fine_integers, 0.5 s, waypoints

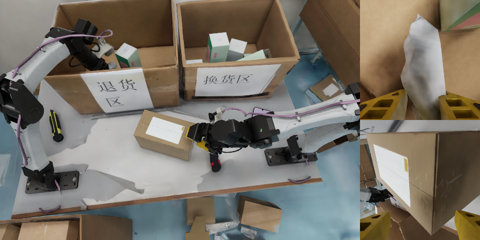R 55 -87 161, 30 72 -63, -24 -58 -78, 61. L 422 261 141, 25 -13 -96, -66 -75 -7, 25. Camera -205 -24 865, 44 -3 -90, -11 -99 -2
5546,-8674,16149,-22153,4480,-2146,6101,42193,26084,14133,28712,-11029,4380,2519

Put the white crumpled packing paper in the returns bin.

5641,-8926,16288,-22168,4498,-2130,6006,41540,27000,12508,29019,-11036,3385,2286
